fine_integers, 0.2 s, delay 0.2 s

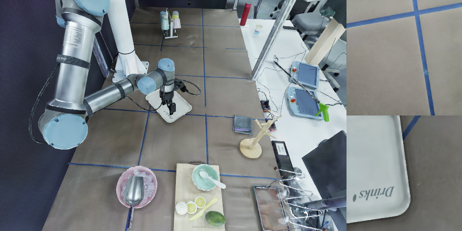R 344 -493 165, 0 -8 -100, 55 -83 7, 87. L 457 833 201, -12 5 -99, -18 -98 -3, 87. Camera 419 -1130 1006, -4 58 -82, 100 7 0
34388,-49255,16478,29353,8775,-324,8708,45721,83323,20117,-30838,2740,1859,8696

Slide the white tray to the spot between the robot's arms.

26824,-40215,18506,29323,11227,56,8708,45722,83322,20117,-30838,2740,1859,8760
